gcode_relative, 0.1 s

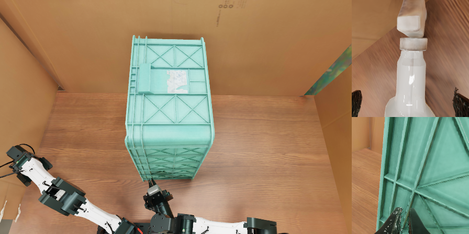R 179 131 269, 89 43 -15, 45 -88 14, 3. L 231 712 100, -8 40 -91, 79 -54 -30, 85. Camera 19 12 1178, 44 3 -90, 3 -100 -2

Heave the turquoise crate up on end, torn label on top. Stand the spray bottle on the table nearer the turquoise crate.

T1 G91 G1 X-0.6 Y3.5 Z-12.4 A-0.8 B-0.2 C0.5 S2.1
T2 G91 G1 X-0.5 Y0.0 Z-0.1 A0.0 B0.0 C0.0 S83.5
